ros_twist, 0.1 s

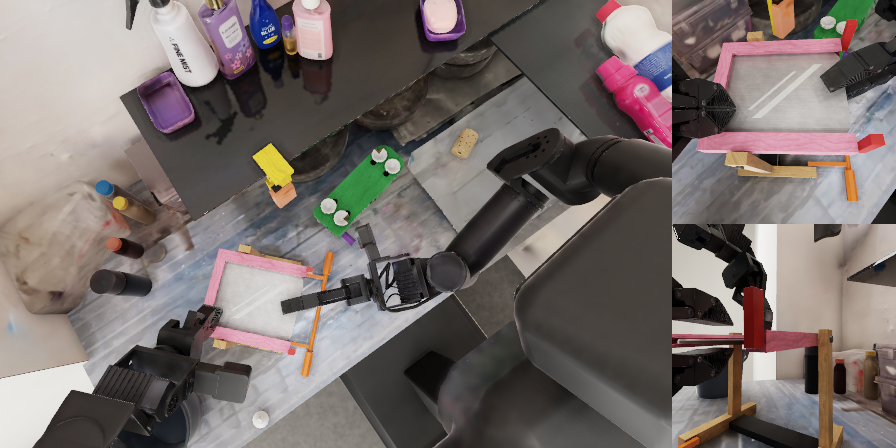R 248 227 169, 35 94 3, 1 2 -100, 26. L 318 350 191, 29 -30 -91, -63 66 -42, 0. Camera 188 155 950, 18 -12 -98, -56 -83 0

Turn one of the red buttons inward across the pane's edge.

right_twist: {linear: {x: -0.013, y: -0.038, z: 0.006}, angular: {x: 0.00, y: 0.00, z: 0.00}}
right_gripper: {position: 0.027}
left_twist: {linear: {x: 0.000, y: 0.000, z: 0.000}, angular: {x: 0.00, y: 0.00, z: 0.00}}
left_gripper: {position: 0.000}
